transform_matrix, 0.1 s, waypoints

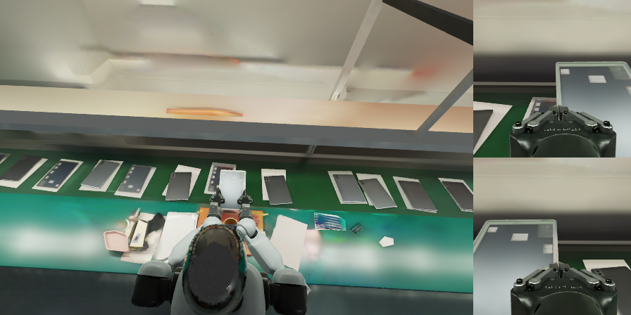R 577 -86 204, 96 0 -29, 0 -100 0, 3. L 577 79 202, 96 0 -29, 0 -100 1, 3. Camera -111 -39 1274, 67 1 -74, 5 -100 2
right matrix: 0.286 0.005 0.958 0.577 0.005 -1.000 0.004 -0.086 0.958 0.003 -0.286 0.204; gripper: 0.003
left matrix: 0.290 0.003 0.957 0.577 0.009 -1.000 0.000 0.079 0.957 0.009 -0.290 0.202; gripper: 0.003

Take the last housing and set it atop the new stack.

right matrix: 0.284 0.006 0.959 0.578 0.002 -1.000 0.006 -0.087 0.959 0.000 -0.284 0.206; gripper: 0.014
left matrix: 0.291 0.004 0.957 0.577 0.001 -1.000 0.003 0.080 0.957 0.000 -0.291 0.199; gripper: 0.000
